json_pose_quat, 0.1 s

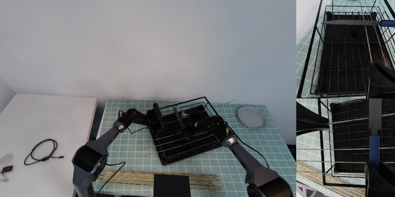R 329 -122 200, 26 29 -92, 29 -93 -21, 15. L 379 -1 185, 23 -72 -65, -95 -31 2, 3. Camera -50 53 925, 63 4 -77, 6 -100 0
{"right": {"position": [0.329, -0.122, 0.200], "rotation": [0.129, -0.971, -0.129, -0.153], "gripper": 0.015}, "left": {"position": [0.379, -0.001, 0.185], "rotation": [0.251, 0.740, -0.529, 0.332], "gripper": 0.003}}

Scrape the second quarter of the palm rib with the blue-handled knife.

{"right": {"position": [0.338, -0.161, 0.190], "rotation": [0.132, -0.973, -0.131, -0.135], "gripper": 0.000}, "left": {"gripper": 0.000}}
